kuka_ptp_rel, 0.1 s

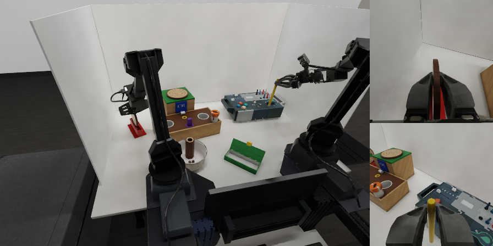R joints -40 -13 45 -105 -69 62, 344 -326 287, 70 59 -40, 65 -76 0, 11. L joints 14 17 38 -5 -25 1, 477 428 148, 82 26 -51, 31 -95 1, 9. Camera -402 323 664, 79 -17 -59, -21 -98 0

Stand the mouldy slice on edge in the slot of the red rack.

R: GRIP(0.0)
L: GRIP(0.0)
